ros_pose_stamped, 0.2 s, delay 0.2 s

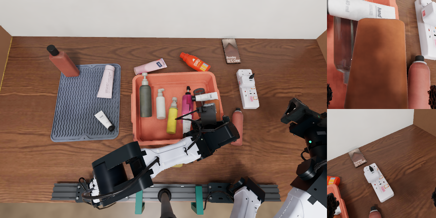R 231 -376 350, 87 -30 -39, -38 -91 -14, 93. L 273 -181 114, 68 -35 -64, -1 -88 47, 92. Camera 53 30 802, 36 -1 -93, 1 -100 2
right_pose: {position: {x: 0.2314, y: -0.3762, z: 0.3503}, orientation: {x: 0.808, y: -0.203, z: 0.550, w: 0.049}}
right_gripper: {position: 0.0932}
left_pose: {position: {x: 0.2726, y: -0.1808, z: 0.1136}, orientation: {x: 0.903, y: 0.083, z: 0.354, w: 0.229}}
left_gripper: {position: 0.0924}

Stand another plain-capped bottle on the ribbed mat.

right_pose: {position: {x: 0.2314, y: -0.3763, z: 0.3503}, orientation: {x: 0.808, y: -0.203, z: 0.551, w: 0.049}}
left_pose: {position: {x: 0.2912, y: -0.1892, z: 0.0910}, orientation: {x: 0.909, y: 0.067, z: 0.345, w: 0.224}}
left_gripper: {position: 0.0930}
